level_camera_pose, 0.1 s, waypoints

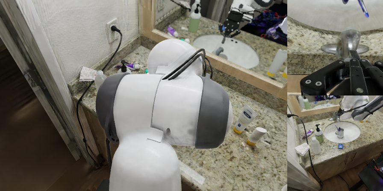R 211 701 697, 37 82 44, -77 1 63, 0. Camera 813, 0 76 65, 100 1 0
R553675424537582544423501563000

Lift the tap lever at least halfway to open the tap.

R554678427536583544423500563000
